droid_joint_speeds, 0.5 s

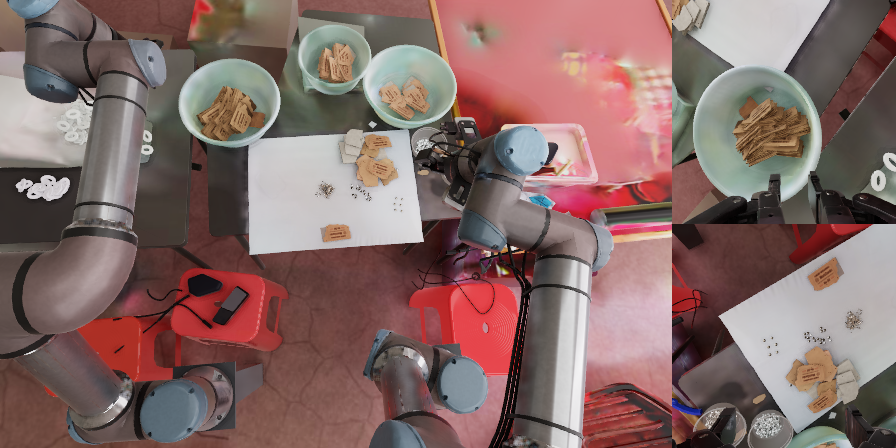R joints 66 -109 115 -110 -77 9, 455 -297 308, 30 10 -95, 48 84 25, 88. L joints 89 -61 63 -104 -104 -38, 751 356 311, 20 -25 -95, -55 77 -32, 25. Camera 108 -6 1108, 29 -6 -95, -8 -100 4

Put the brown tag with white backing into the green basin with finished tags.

[0.41, 0.37, 0.09, -0.32, -0.14, 0.99, 0.00, 0.00, 0.00, 0.00, 0.00, 0.00, 0.00, 0.72]
